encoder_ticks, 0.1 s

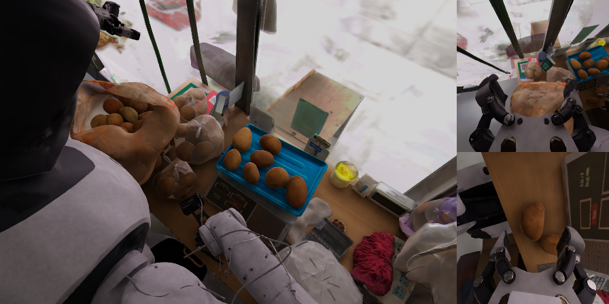R joints -25 -26 -11 -132 -40 3 53, 221 -124 81, 10 35 -93, 96 -27 0, 99. L joints 65 -22 -106 -121 11 12 -74, 460 350 489, 79 -21 -57, -26 -97 1, 120. Camera 60 -326 958, 42 33 -85, 61 -79 0
1767,1754,1921,545,1597,2082,2653,99,2785,1797,839,674,2171,2186,1201,120

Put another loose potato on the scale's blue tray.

1760,1741,1914,558,1587,2089,2650,99,2785,1797,839,674,2171,2186,1201,120
